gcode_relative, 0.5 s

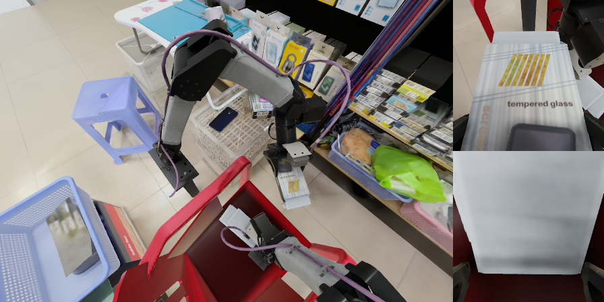R 76 -50 298, 0 -2 -100, 99 14 0, 89. L 253 82 558, -35 -65 -67, -88 48 0, 80. Camera -20 62 1044, 30 36 -88, 76 -65 0

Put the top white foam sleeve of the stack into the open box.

T1 G91 G1 X0.3 Y0.7 Z-3.9 A-0.6 B0.4 C0.1 S84.0
T2 G91 G1 X0.0 Y0.0 Z0.0 A0.0 B0.0 C0.0 S76.1
